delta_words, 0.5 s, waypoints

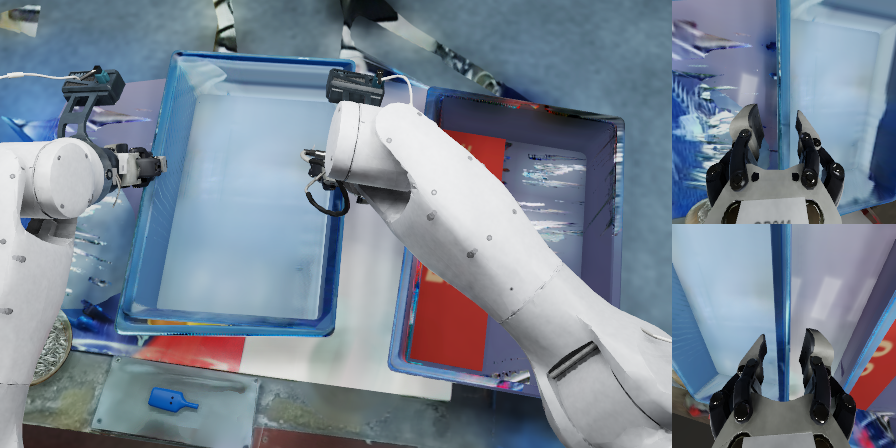R 9 806 403, -14 93 34, 98 18 -9, 46. L -256 808 427, 21 83 52, 98 -20 -7, 46. Camera 891, 0 92 39, 100 0 0

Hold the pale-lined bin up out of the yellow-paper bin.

R left 2 down 19 near 1 tipaway 0 close 1 L right 4 down 20 near 2 tipaway 0 close 1
